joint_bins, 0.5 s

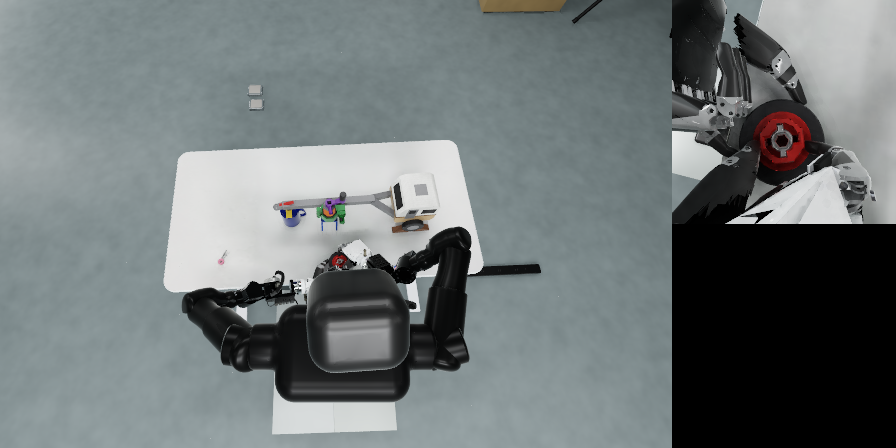R joints 85 -12 -35 113 -60 -42 -44, 292 -8 44, -12 48 -87, 97 26 1, 38, tips -17 114 200, -17 169 214, -29 117 165, -49 121 160, -70 124 156. L joints -30 30 -4 -92 -126 10 24, 274 5 30, 75 -44 -50, -51 -86 0, 74, tips 17 84 205, 18 186 205, 30 114 158, 51 119 153, 72 125 149. Camera 2 26 1207, 35 -1 -94, 0 -100 1

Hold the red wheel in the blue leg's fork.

129 128 129 127 130 131 129 0 128 128 128 128 128 128 128 128 128 128 128 128 128 128 128 128 128 128 128 128 128 127 241 127 122 126 126 134 125 128 128 128 128 128 128 128 128 128
